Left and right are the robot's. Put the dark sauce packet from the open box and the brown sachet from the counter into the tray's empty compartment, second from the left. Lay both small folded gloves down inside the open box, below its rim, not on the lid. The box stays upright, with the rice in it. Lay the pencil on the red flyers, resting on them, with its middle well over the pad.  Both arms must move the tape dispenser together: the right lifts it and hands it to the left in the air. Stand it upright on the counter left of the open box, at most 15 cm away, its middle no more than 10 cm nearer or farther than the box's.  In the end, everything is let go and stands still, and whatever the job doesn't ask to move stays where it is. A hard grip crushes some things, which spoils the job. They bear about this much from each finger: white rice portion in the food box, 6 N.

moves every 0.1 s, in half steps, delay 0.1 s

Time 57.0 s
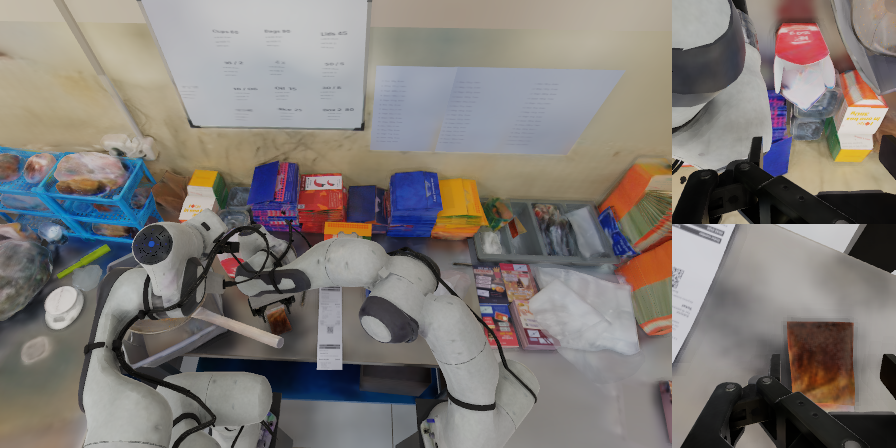C555 R452796358515591462407499463076e535681328 L421711376499586551400497502088e431671224

R506498498
R506498498
R506498498
R506498498
R506498498
R506496498
R506496498
R506496498
R504498498
hold
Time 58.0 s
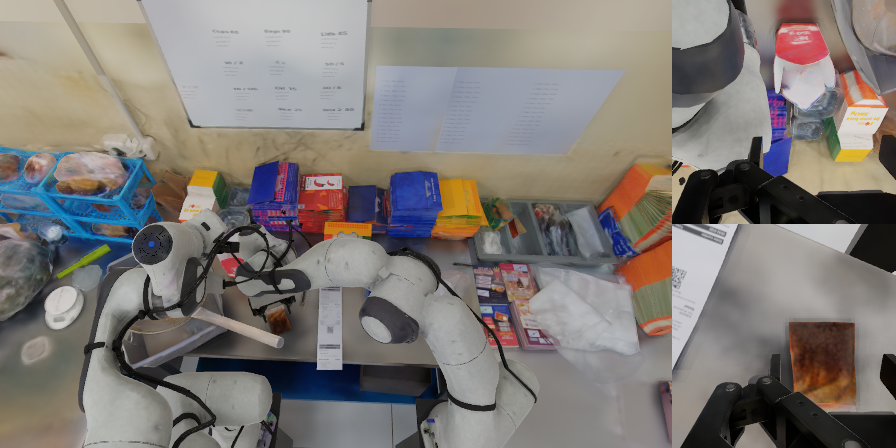C555 R453796358515591462407500463076e535681328 L421711376499586551400497502088e431671224

hold
hold
hold
hold
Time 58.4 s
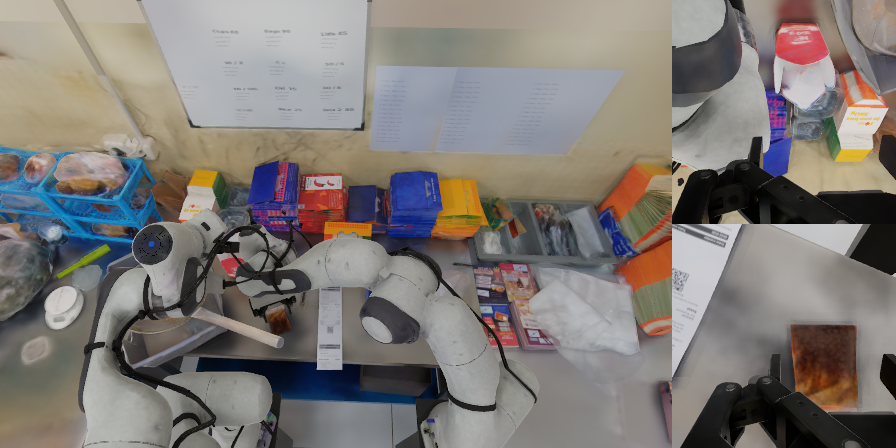C555 R453796358516591462407500462076e535680328 L421711376499586551400497502088e431671224

R496520498
R496534494
R494542492
R492546494
R490546498
R488544503
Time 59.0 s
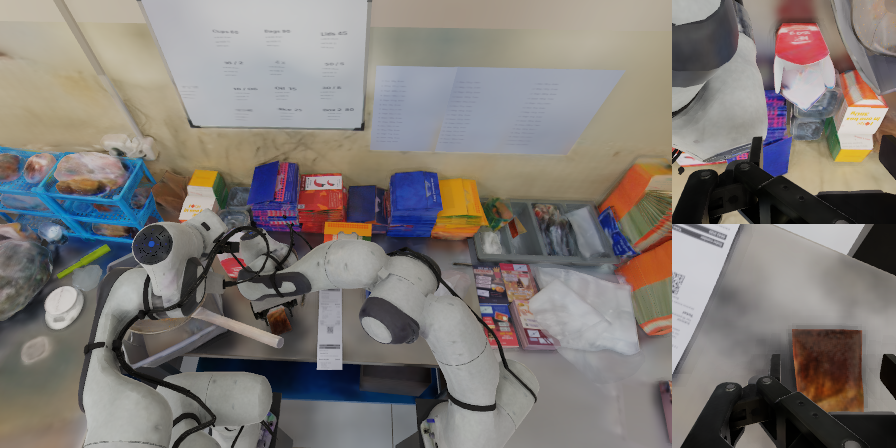C555 R454800356516591462407500462076e535681328 L421711376499586551400497502088e431671224

R486540505
R486536505
R486534505
R486534505
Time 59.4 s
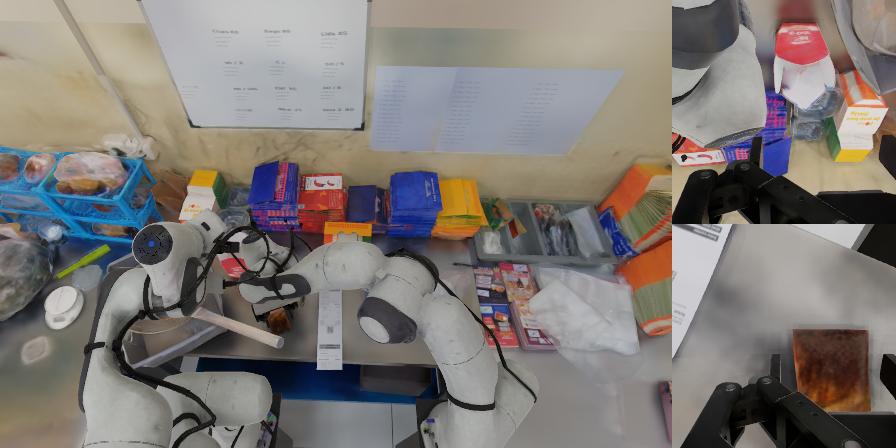C555 R454803356516591462407500463076e534682329 L421711376499586551400497502088e431671224

R486532505
R486528507
R486522507
R486518507
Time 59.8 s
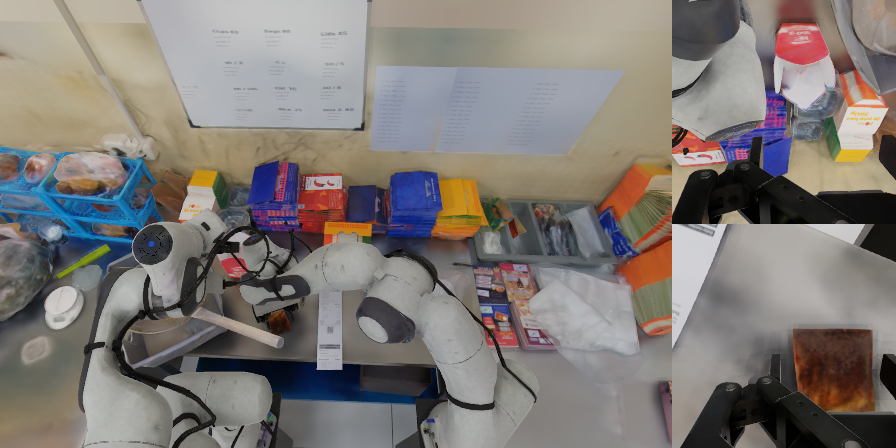C555 R454805356516591461407500463076e534683329 L421711376499586551400497502088e431671224

R484516507
R484516507
R486514507
R488512507
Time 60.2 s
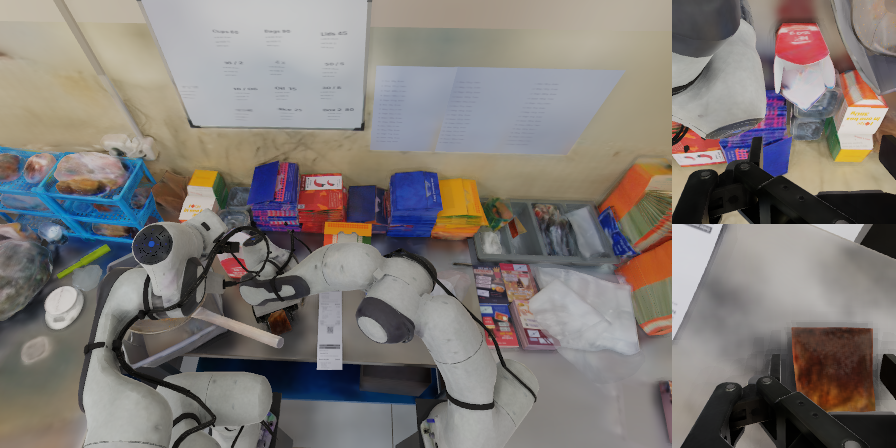C555 R454806356515591462407500463076e533684329 L421711376499586551400497502088e431671224

R490506506
R494502506
R498498504
R502496502
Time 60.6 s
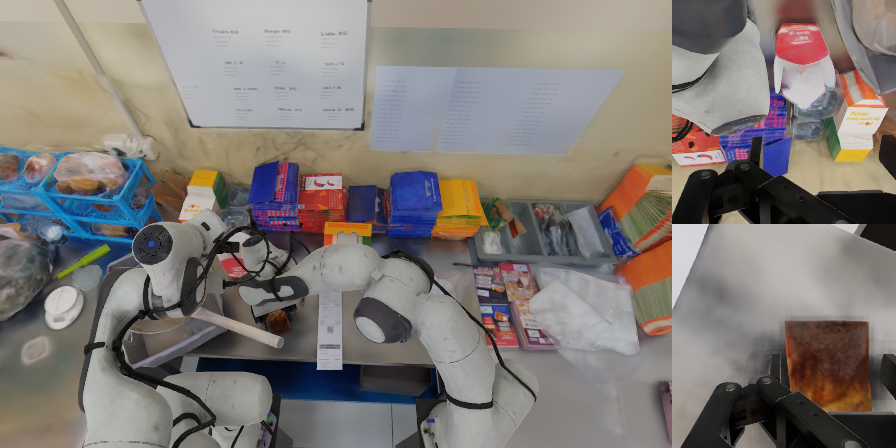C555 R452808357514591462407499463076e532686330 L421711376499586551400497502088e431671224

R504496500
R506498500
R506498500
R506498500
R506498498
R506498498
R504498498
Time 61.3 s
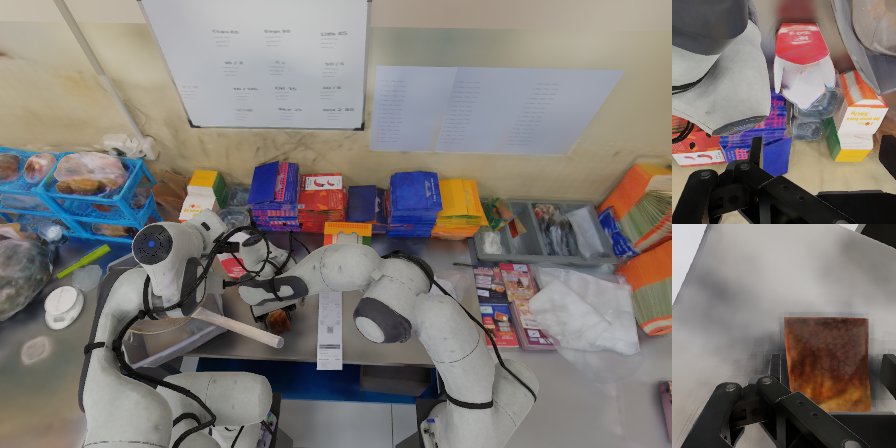C555 R452808357515591462407499463076e532686330 L421711376499586551400497502088e431671224

R504498498
hold
hold
hold
R500498498500500500460
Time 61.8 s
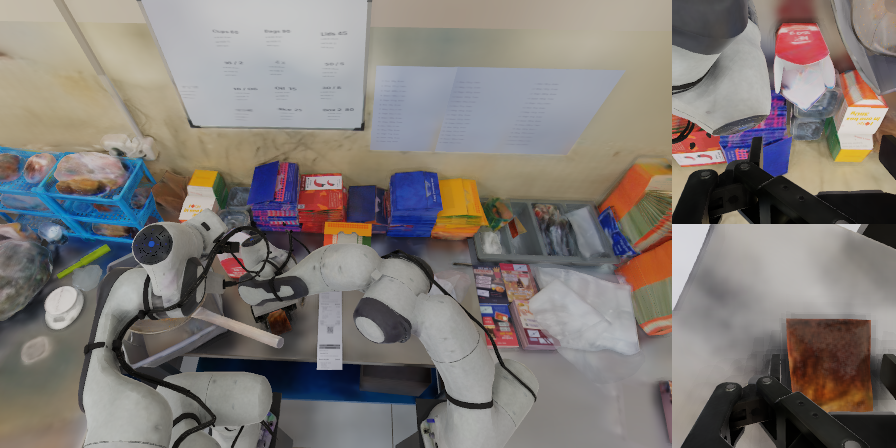C555 R452808357515591462407500462076e532686330 L421711376499586551400497502088e431671224

R500498498500500500460
R500498498500500500460
R500498498500500500460
R502498498500500500460
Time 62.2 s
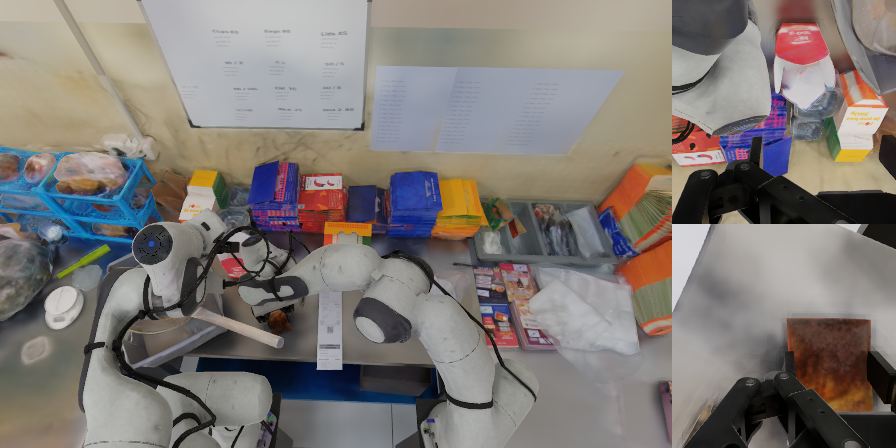C555 R452808357515591462407500462056e532686330 L421711376499586551400497502088e431671224

R502498498500500500460
R502498498500500500460
R502498498500500500460
hold
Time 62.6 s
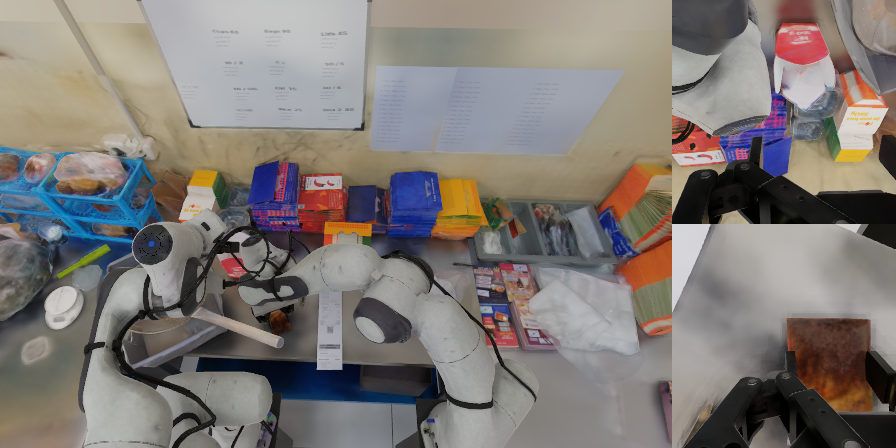C555 R452807357515591462407500462055e533685329 L421711376499586551400497502088e431671224

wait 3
R502476500
R500454502
R514414493
R529382485
R547364472
R562358463
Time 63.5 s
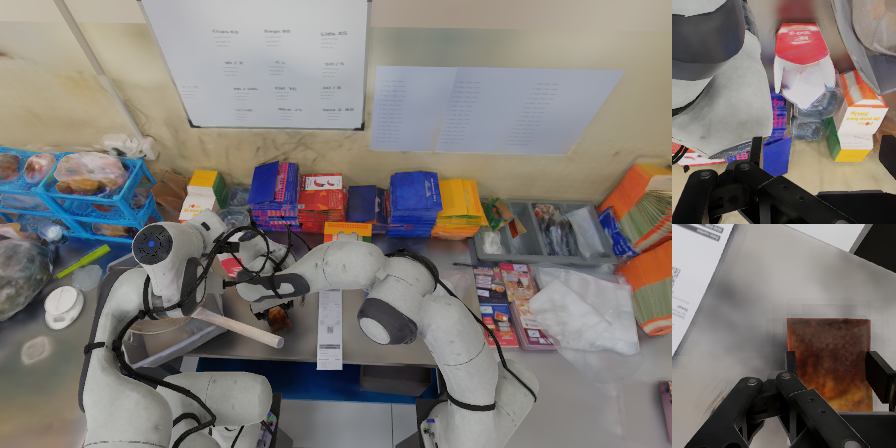C555 R454794356517592463408501460055e536678326 L421711376499586551400497502088e431671224

R572358457
R574362451496506502490
R570368449494506502490
R566372449494506504490
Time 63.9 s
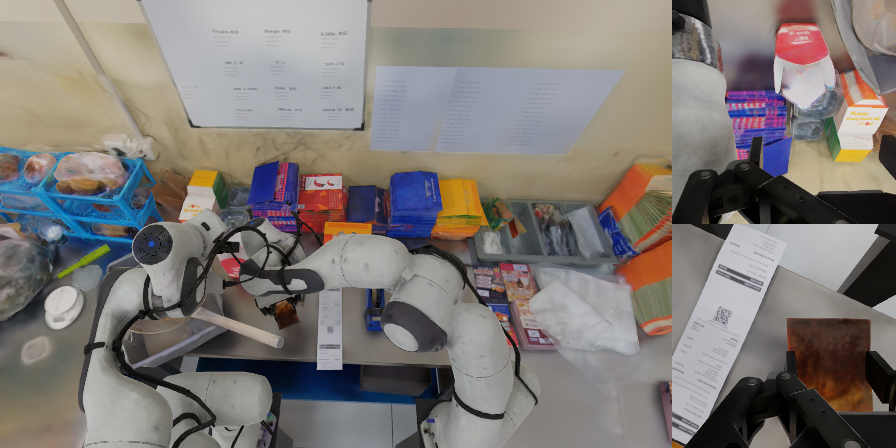C555 R464774352518592464408503460055e546664318 L421711376499586551400497502088e431671224

R550398458494506504490
R536422466494504506490
R519456475494504506490
R505480482492504508490
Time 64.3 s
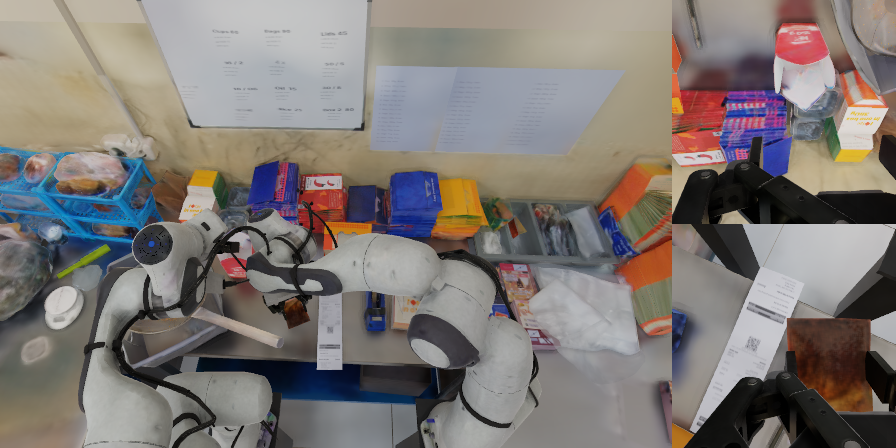C555 R472759347519592465408504461055e554655311 L421711376499586551400497502088e431671224

R495496488492504508490
R490500492492502508490
R486498495492502508490
R484496495492502508490
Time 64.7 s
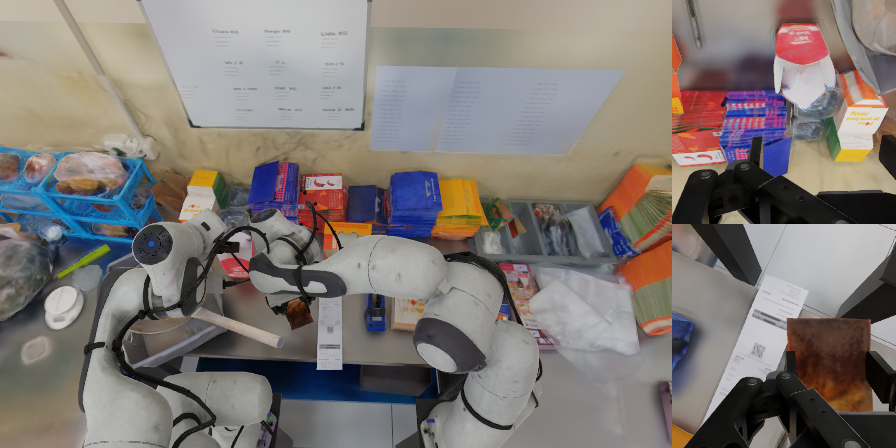C555 R473759346519591464408504461055e555654309 L421711376499586551400497502088e431671224

R486496499494502508490
R488498501496502506490
R490500502
R492500502
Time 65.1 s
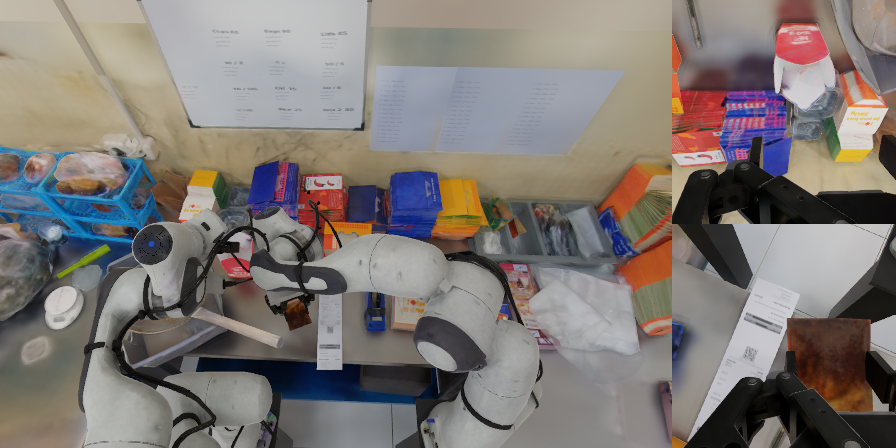C555 R472759346515591461407500462055e555654310 L421711376499586551400497502088e431671224

R494500500
hold
hold
hold
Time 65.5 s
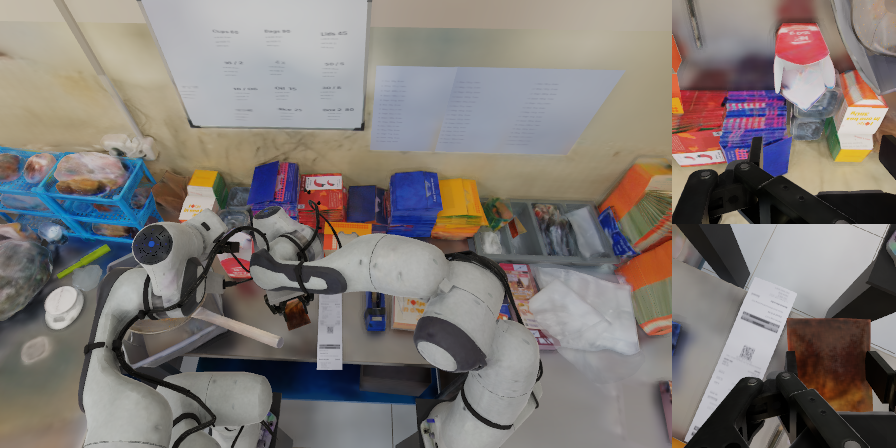C555 R472759346515591461407499462055e556654310 L421711376499586551400497502088e431671224

hold
R507504516e500502504
R526510553502504500490e507504516
R561520609504508502490e515508531
R610532675504514504490e528512549
R669546730506516504490e543516566
R643542682506512502490e533516555
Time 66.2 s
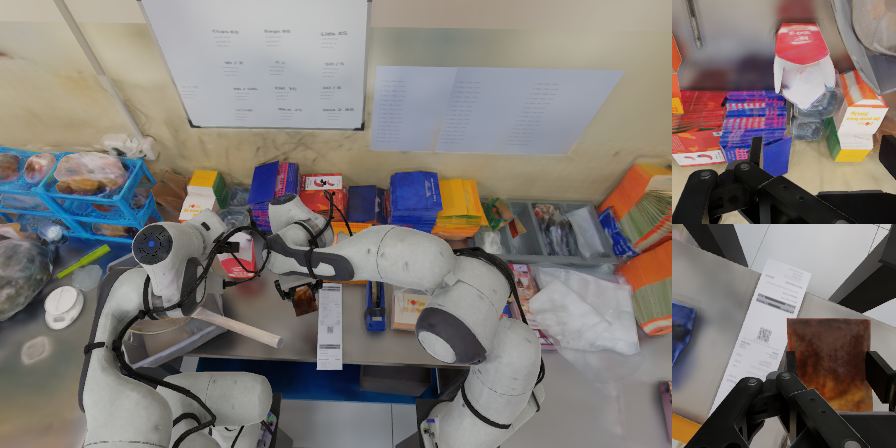C555 R487761369508592462405496470055e561655315 L421711376499586551400497502088e431671224

R681550692506514500490e543520562
R728554700510514498490e557522565
R679542652510510496490e542518550
R742546663508512498490e563522557
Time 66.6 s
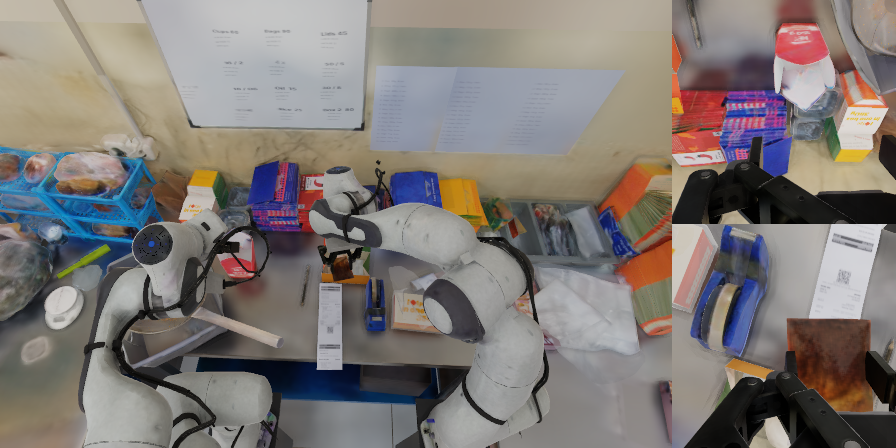C555 R514767394503593464403494478055e568656322 L421711376499586551400497502088e431671224

R667534606506508496490e540518540
R742542619508510494490e562522545
R818550617508514494490e584526548
R760542590506510492490e568524541
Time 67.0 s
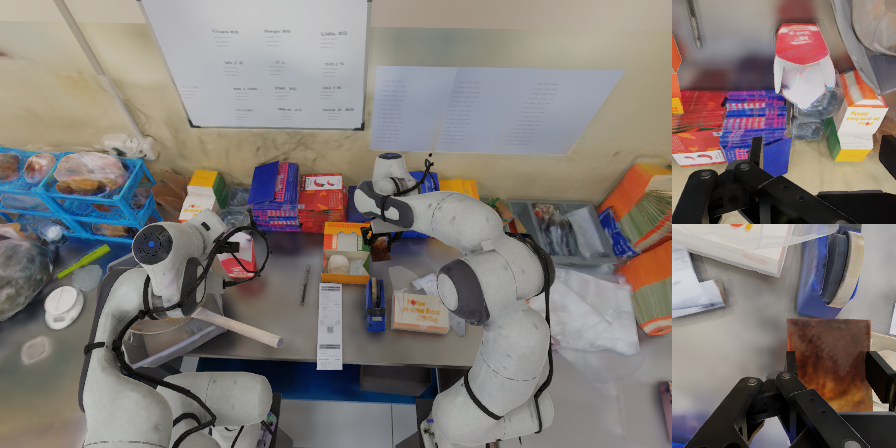C555 R554773413499595468401494487055e580658328 L421711376499586551400497502088e431671224

R816548569504514494490e588528540
R708536540502506492490e557522529
R757540520502508490490e571524525
R804544494500508490490e587526520
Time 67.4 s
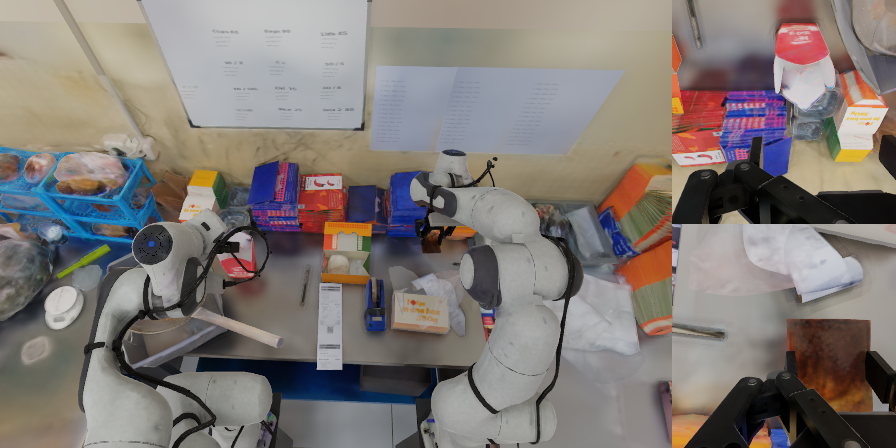C555 R589778419496595470400494494055e591660331 L421711376499586551400497502088e431671224

R744534491500506490490e569522515
R769536465498508492490e581524510
R762536444498508492490e580524504
R755534430496506490490e578524498
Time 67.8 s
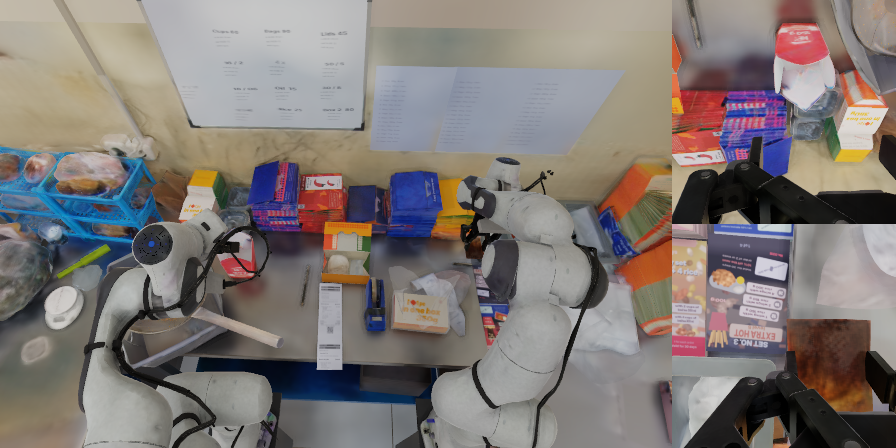C555 R630783414496595471400496500055e603662331 L421711376499586551400497502088e431671224

R723532426496506490490e568522497
R656524443496502492490e548520500
R583516472496498492490e524514505
R532508497496494492490
